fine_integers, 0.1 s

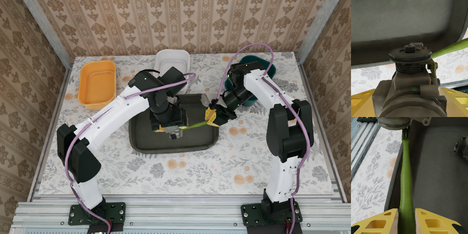R 294 -101 158, -32 70 -64, 95 28 -17, 16. L 247 28 199, 0 -23 -97, 2 -97 23, 59. Camera -154 -19 956, 50 4 -86, 1 -100 -5
29390,-10093,15795,-14587,-17953,-4844,1576,24728,2818,19888,29112,306,-85,5916

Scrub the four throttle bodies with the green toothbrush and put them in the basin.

27062,-10985,16480,-14883,-16771,-3419,0,24729,2817,19888,29112,306,-86,1822
